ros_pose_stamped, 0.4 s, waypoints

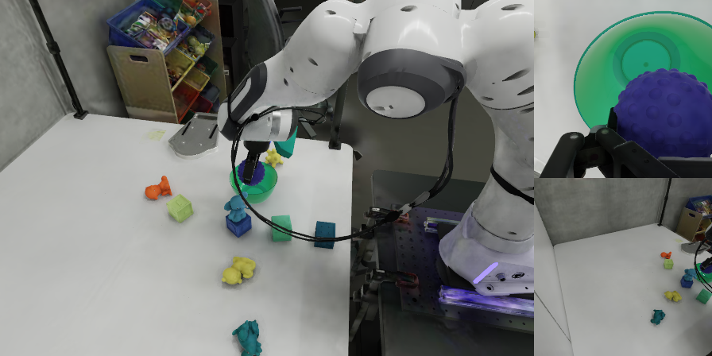R 572 -232 102, 19 0 -98, 2 100 1, 80. Camera 393 504 813, 12 -71 -70, -99 -17 0
pose: {position: {x: 0.5724, y: -0.2317, z: 0.1025}, orientation: {x: 0.010, y: 0.995, z: 0.002, w: 0.095}}
gripper: {position: 0.0800}

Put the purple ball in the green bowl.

pose: {position: {x: 0.5866, y: -0.2360, z: 0.1140}, orientation: {x: 0.005, y: 0.993, z: 0.000, w: 0.120}}
gripper: {position: 0.0395}
